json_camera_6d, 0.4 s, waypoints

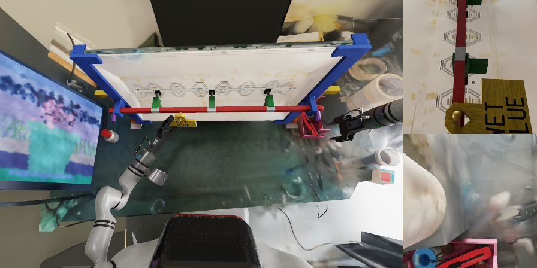R 499 -11 622, 5 21 98, -8 98 -20, 50. L -109 -42 638, 54 -80 26, 7 35 94, 65. Camera 750, -6 -35 -94
{"right": {"position": [0.499, -0.011, 0.622], "rotation": [0.996, 0.069, -0.061, -0.080, 0.976, -0.201], "gripper": 0.050}, "left": {"position": [-0.109, -0.042, 0.638], "rotation": [0.837, 0.491, -0.242, 0.065, 0.348, 0.935], "gripper": 0.065}}

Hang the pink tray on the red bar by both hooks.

{"right": {"position": [0.509, 0.001, 0.658], "rotation": [0.995, 0.078, -0.064, -0.089, 0.978, -0.191], "gripper": 0.050}, "left": {"position": [-0.134, -0.006, 0.626], "rotation": [0.837, 0.491, -0.242, 0.066, 0.347, 0.935], "gripper": 0.066}}
